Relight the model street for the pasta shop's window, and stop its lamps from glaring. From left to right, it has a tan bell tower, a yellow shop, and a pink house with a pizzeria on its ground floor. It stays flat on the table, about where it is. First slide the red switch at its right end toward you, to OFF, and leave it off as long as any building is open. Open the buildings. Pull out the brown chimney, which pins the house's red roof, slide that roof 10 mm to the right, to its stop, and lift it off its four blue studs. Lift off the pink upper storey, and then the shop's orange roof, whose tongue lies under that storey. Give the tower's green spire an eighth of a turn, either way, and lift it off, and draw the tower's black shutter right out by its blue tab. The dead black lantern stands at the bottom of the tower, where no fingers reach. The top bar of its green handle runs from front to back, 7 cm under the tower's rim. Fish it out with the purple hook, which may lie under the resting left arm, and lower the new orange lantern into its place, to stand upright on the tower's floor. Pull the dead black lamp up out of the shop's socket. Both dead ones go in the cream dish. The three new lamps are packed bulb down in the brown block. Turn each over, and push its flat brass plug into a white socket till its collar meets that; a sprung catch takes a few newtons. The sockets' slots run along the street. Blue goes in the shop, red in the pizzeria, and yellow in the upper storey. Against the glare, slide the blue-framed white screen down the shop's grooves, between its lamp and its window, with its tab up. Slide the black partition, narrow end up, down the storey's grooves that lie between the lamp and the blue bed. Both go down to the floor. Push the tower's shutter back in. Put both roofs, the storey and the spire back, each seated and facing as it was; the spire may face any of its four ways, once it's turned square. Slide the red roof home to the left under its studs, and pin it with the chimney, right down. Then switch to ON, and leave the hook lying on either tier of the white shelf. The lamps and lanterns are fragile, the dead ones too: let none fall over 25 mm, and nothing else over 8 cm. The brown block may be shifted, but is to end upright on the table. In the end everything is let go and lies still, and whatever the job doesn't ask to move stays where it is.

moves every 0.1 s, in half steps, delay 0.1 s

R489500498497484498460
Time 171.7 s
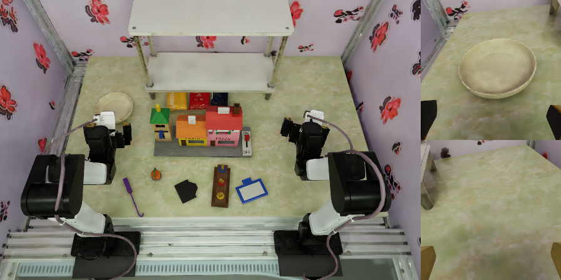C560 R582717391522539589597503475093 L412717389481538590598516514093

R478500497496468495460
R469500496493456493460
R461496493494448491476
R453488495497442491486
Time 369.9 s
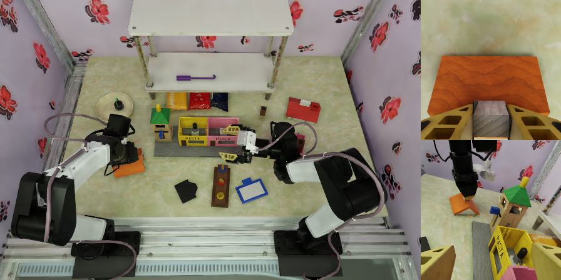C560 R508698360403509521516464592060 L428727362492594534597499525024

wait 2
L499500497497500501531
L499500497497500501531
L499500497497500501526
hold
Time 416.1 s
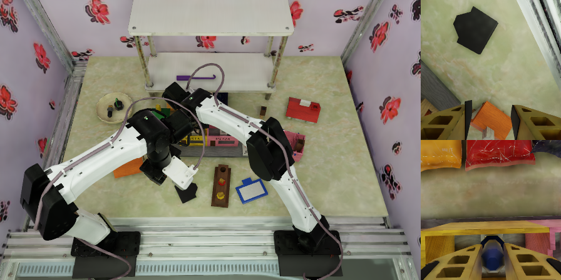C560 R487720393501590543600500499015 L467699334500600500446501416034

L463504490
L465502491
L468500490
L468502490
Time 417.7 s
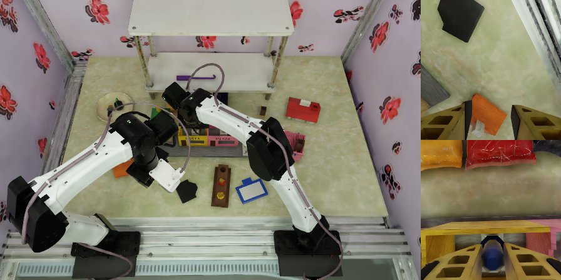C560 R486720393501590543600500499015 L459699332500600500446501416034

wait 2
R498498499503502499490
R499498497507502500490
R498498499507502500490
R500492500507502500490
R500480500
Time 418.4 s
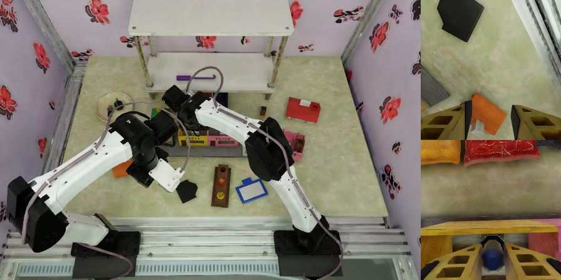C560 R486722392501590543600499499015 L459699332500600500446500416034

R500480500
R500478500
R502478501
R502480501
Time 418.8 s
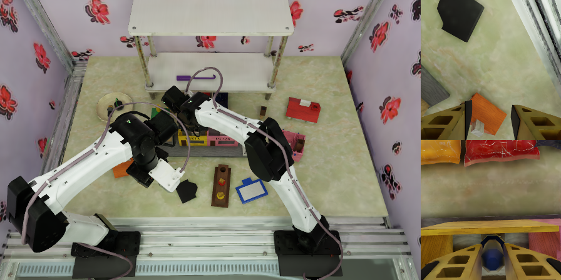C560 R486722392501590544600499499015 L459699332500600500446500416034

R502482501
R502486501
R502494501
R503502502
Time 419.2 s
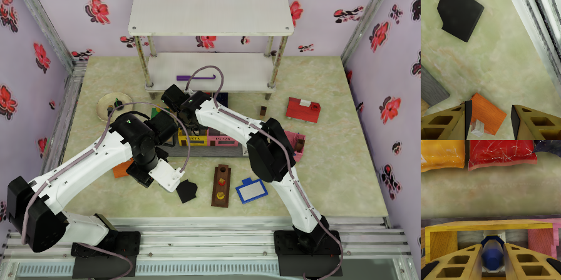C560 R486719392500589545600501498015 L459699332500600500446500416034

R503504502
R503504502
R503504502
R503504502
R502504501
R502504501
R502504501
R502504501
R502504501
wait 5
R503508502498500499490
R508514506497502498490
R507518504
R505522503
R505526503495500497490
R505530503495500497490
R506530502495502494490
R506532502495500494490
R506536502495500497490
R507540500
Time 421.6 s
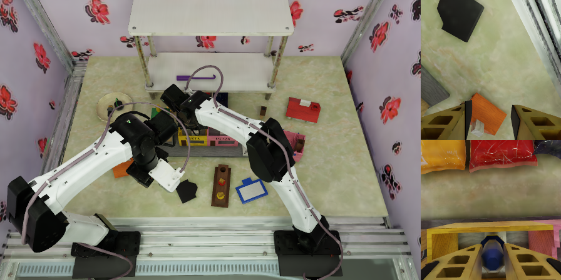C560 R486719393500589546600500498015 L459699332500600500446500416034

R507542500
R510548500497500498490
R507550500
R506548502500500500490
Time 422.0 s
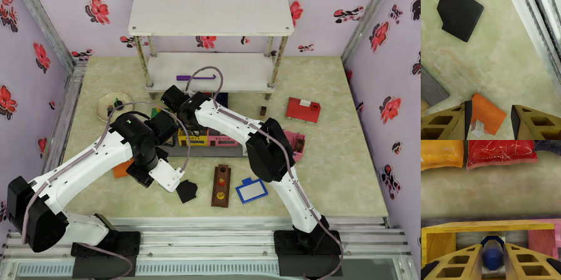C560 R486721392501589545600500498015 L459699332500600500446500416034

R503536502
R503528502
R503520502
R503518502
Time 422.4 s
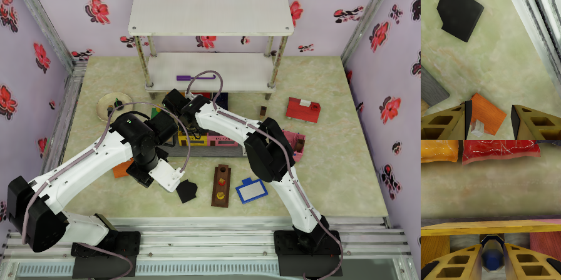C560 R486724392501589545600500498015 L459699332500600500446500416034

R503518502
R503516502
R503510502
R504510501
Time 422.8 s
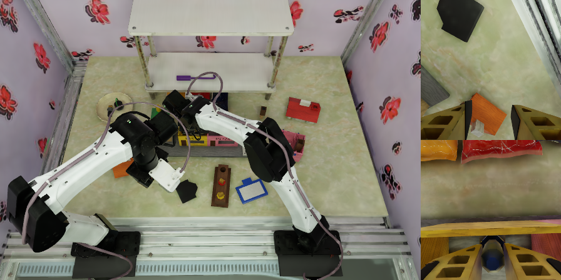C560 R486725392501589546600500498015 L459699332500600500446500416034

R503510499
R503514499
R504518501
R504518501
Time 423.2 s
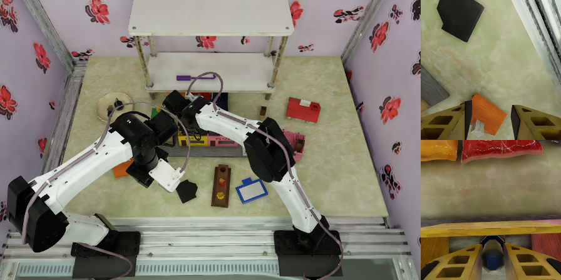C560 R486725392501589546600500498015 L459699332500600500446500416034

R502518501
R503518499
R504518501
R504518501
R503518502
R504518501
R503518499
R503518502497500498516
R503518502497500498516
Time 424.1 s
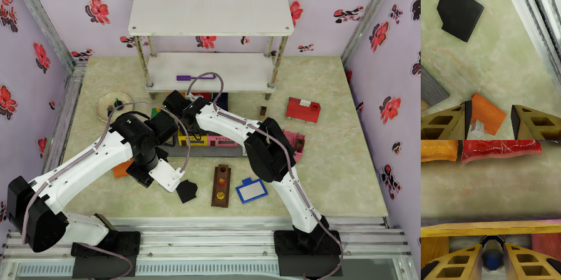C560 R486725392501589546600500498016 L459699332500600500446500416034

R504518501497500498514
R510520500
R510518500
R510518500
R511490498496500495500
R512460496496500495500
R518432495496498499500
R518402495498496503500
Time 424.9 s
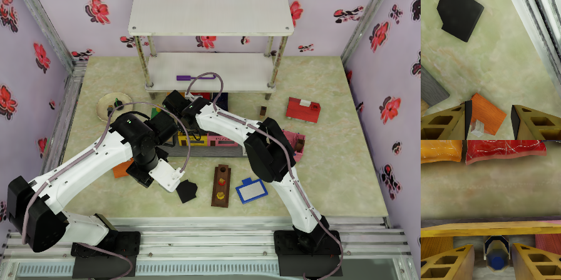C560 R486725392499589546600502498029 L459699332500600500446500416034

R521396495499496504500
R530380484503488517511
R531366475506478533510
R531364465507470546505
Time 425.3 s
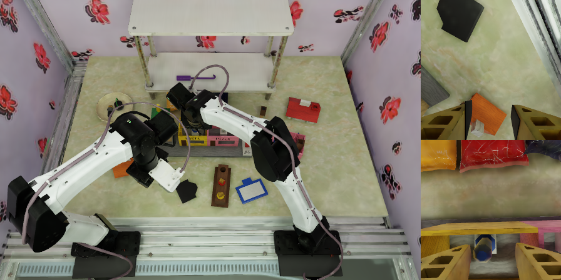C560 R490718392498590544600503499037 L459699332500600500446500416034

R516366470512466554500
R501374477514462558500
R495384472514460558500
R494384469513458559500
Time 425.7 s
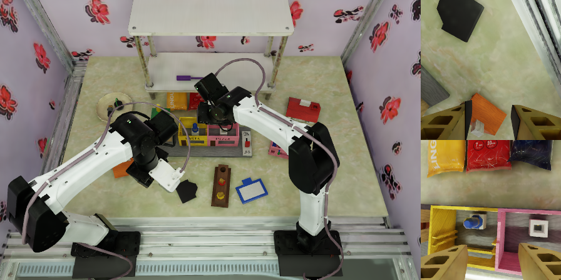C560 R500704388476587544597523509040 L459699332500600500446500416034

R495378468514456561500
R491378470517458557500 L529508503
R488382468516460555500 L557516505
R484394467516462547500 L574520509
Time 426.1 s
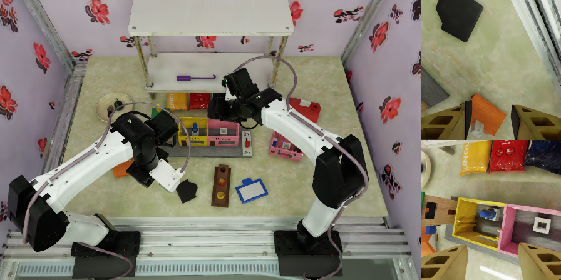C560 R505694385452577541588544520040 L460700332499600499446498416034

R488398465516464545500 L592514517506496495500
R490400464516464545500 L601506525511494491500
R496396463516464545500 L610506526512494489500
R497392462517464546500 L611510525511494488500
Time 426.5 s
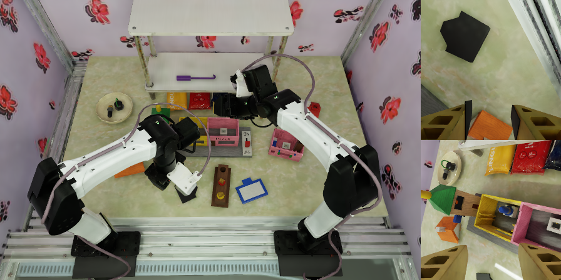C560 R508686383436567537577557529040 L470706333496600496444494417034

R496392459518464544500 L610512524510494490500
R496394456518464544500 L610510524510492490500
R499394456518464544500 L612510523510494490500
R500394454518464544500 L612510520510494490500
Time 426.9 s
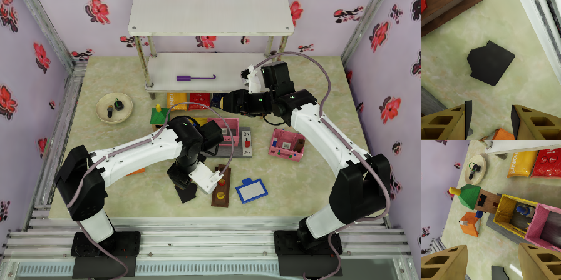C560 R511678381423555532563569536040 L484710335496600497444495417034

R504394452518464544500 L610512519507494490500
R503392449518462544500 L607512517507494490500
R503396449520464542500 L599510514506496492500
R500402450520466538500 L585506510506496492500
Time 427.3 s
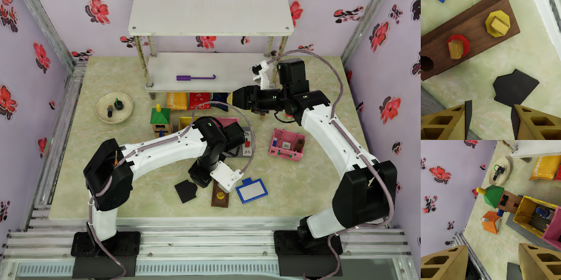C560 R515670379412540526548577541040 L499714338497600498445496417034

R500410450518468534500 L573502506506496492500
R499414451517470531500 L549498502504496493500
R501418452516472530500 L534494499504496493500
R500424454514474526500 L526492498503498495500
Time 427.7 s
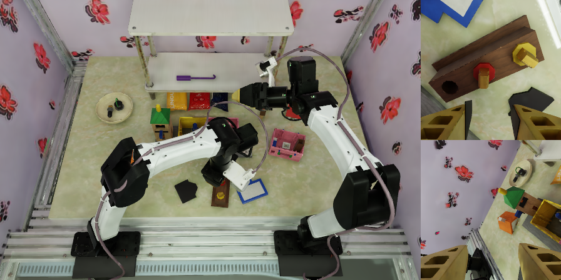C560 R516664377407529521536581547040 L506716339498600499445498416034

R500428457512476525500 L523490499503498495500
R499432458513478523500 L523492499503498495500
R502434458513480521500 L521492497503498495500
R502434458513480521500 L517494497
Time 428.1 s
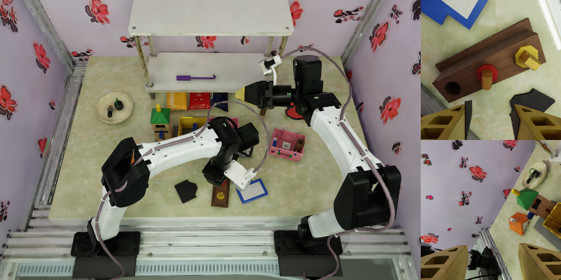C560 R518660376403520516525583550040 L507715339499600499446499416034

R501434460512480518500 L513498499
R498442460512482515500 L508500503
R496450463511484512500 L503500502
R495454465510486510500
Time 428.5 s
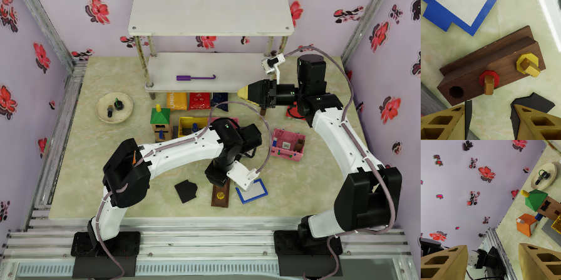C560 R519657375402515513520583552040 L509715338500600500446500416034

R496458466510488510500
R496458466510488507500
R496462471510490507500
R496476481507492504500
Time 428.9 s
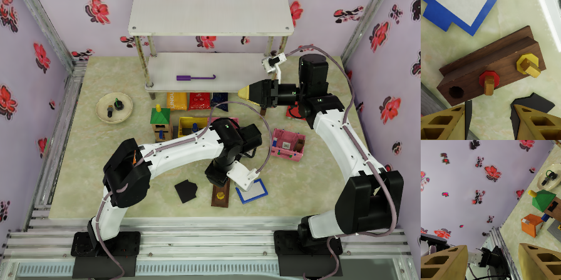C560 R518655373401513511517583553040 L509715338500600500447500415034

R496488492503496502500
R497496498
hold
hold
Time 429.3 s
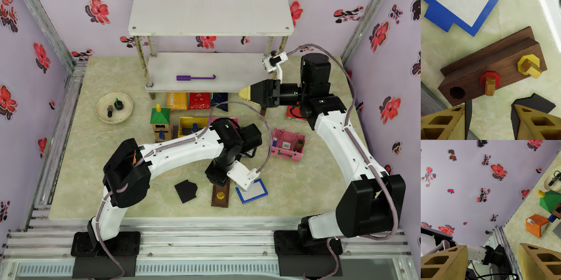C560 R518652370401510508513582556040 L509715339500600500447500415034

L499516502500506500500
L501530503500508500500
L499534502502510501500
L494542498499510504500
L492542497499508504500
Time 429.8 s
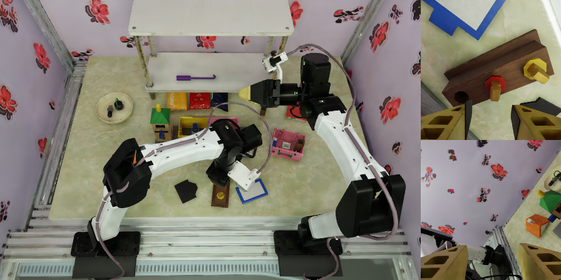C560 R518652370401510508513582556040 L511717339502600501446502416034

L492542497499508504500
L491538496498506506500
L491536496498506506500
L491536496498506506500
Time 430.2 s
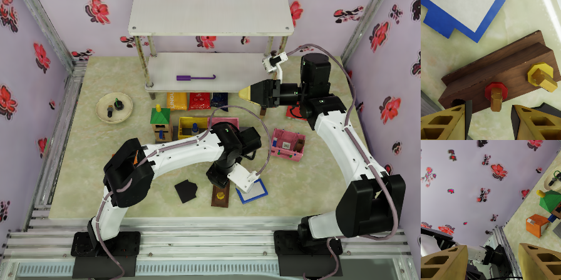C560 R518652370401510508513582556040 L511720339503600501445503417034

L489538495498506506500
L489540495498506506500
L489534495498506506500
L489528495498506506500
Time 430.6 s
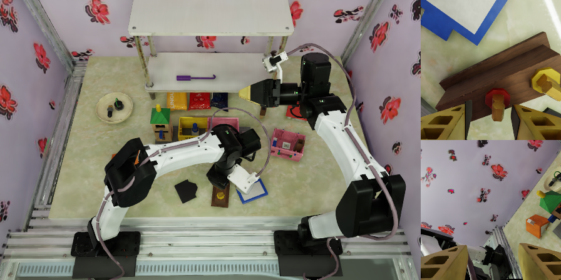C560 R518652370401510508513581557040 L511722339503600501445503417034

L489522495498504506500
L487520494497504508500
L487518494497504508500
L491512496499504504500
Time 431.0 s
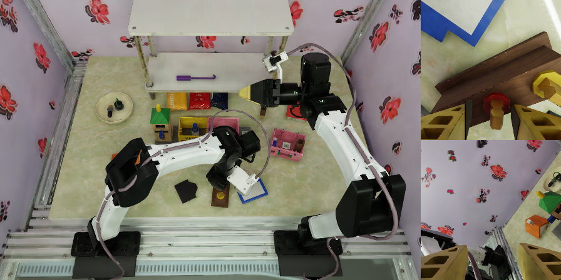C560 R518652371401510509514581557040 L511724339502600501444502417034

L491504499
L496500499
L501494503
L502494504
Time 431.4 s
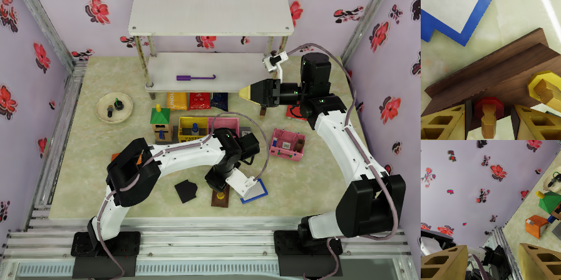C560 R518652371401510509514581557040 L509726339500600500442500418034

L501494503
L501494503
L502494501
L502494501
L502494501
L502494501
L502494501
L502494501
L502494501
L502494501
L502494501
L502494501
L502494501
L502496501
L502494501
L502496501500498500466
L502496501500498500466
L502496501500498500479
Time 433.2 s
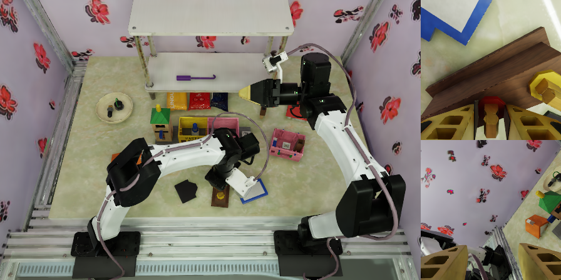C560 R518652371401510509514581556040 L509726339500600500442500418022

L502496501500498500479
L502496501500498500479
L500496500
hold
hold
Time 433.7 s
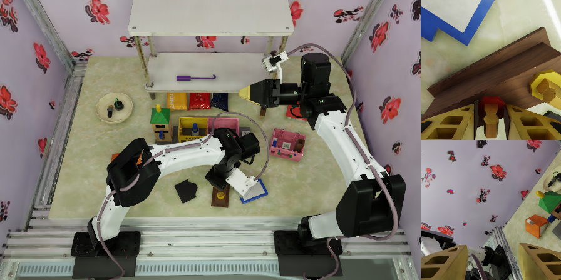C560 R518652371401510509514581556040 L510726339500600501442501418022

hold
L498498499500500500514
L498498499500500500506
L498500499500500500505
hold
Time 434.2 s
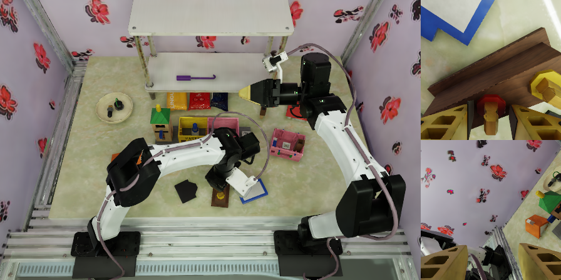C560 R518652371401510509514581556040 L510726339500600501442501418030

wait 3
L500496500
L500492500
L500492500
L500494500
L498494499
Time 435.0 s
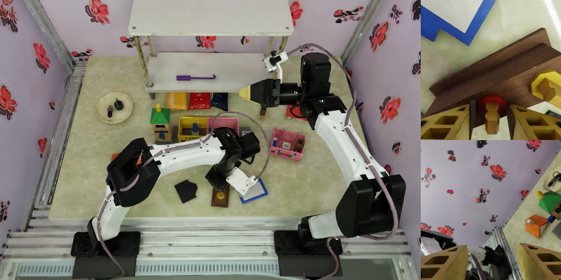C560 R518652371401510509514581556040 L510726339500600501442501418028

L497496498
L497496501
hold
hold
